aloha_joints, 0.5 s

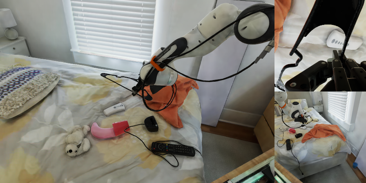R joints 19 50 7 -98 24 174 -29, 700 314 109, 37 31 -88, -47 88 11, 6. Camera -51 667 710, 73 -36 -58, -43 -90 3
[0.325, 0.870, 0.125, -1.706, 0.428, 3.044, -0.504, 0.07]

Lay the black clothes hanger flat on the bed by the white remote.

[0.328, 1.171, 0.101, -1.372, 0.304, 3.032, -0.615, 0.00]
